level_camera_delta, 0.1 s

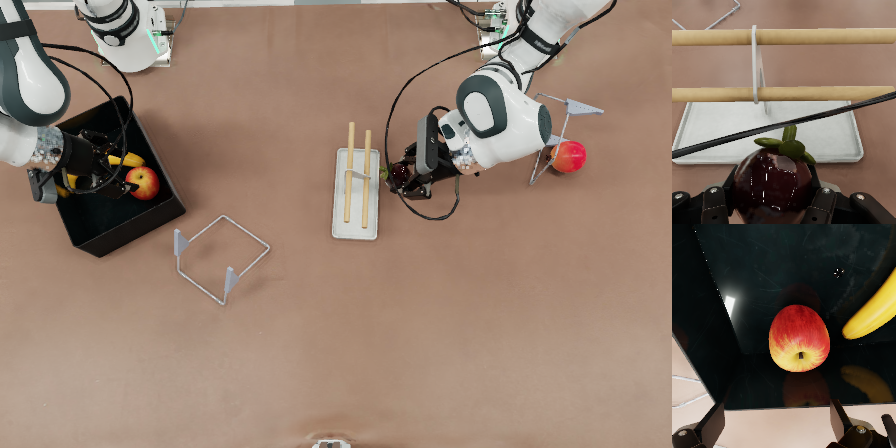R -458 907 453, 45 88 17, -42 4 91, 89. L 124 976 465, -67 74 6, 8 -1 100, 57. Camera 1044, -1 94 34, 100 1 0

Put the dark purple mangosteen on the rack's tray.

R460530497501490507500 L494495489500495502459
